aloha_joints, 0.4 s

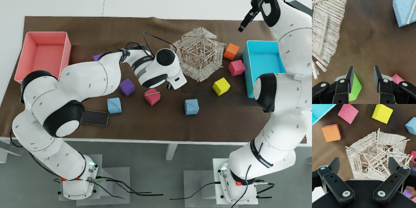R joints 11 11 -19 -82 17 86 121, 595 -383 338, -10 22 -97, -79 58 21, 88. L joints -37 7 -17 -123 15 146 42, 411 -73 146, 25 -17 -95, -94 21 -28, 36. Camera -175 9 1197, 39 0 -92, 3 -100 1
[-0.650, 0.118, -0.305, -2.139, 0.263, 2.555, 0.725, 0.41, 0.196, 0.194, -0.328, -1.436, 0.294, 1.509, 2.109, 1.00]

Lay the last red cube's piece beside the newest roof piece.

[-0.613, 0.057, -0.297, -2.198, 0.108, 2.387, 0.566, 0.41, 0.196, 0.194, -0.328, -1.436, 0.294, 1.509, 2.109, 1.00]
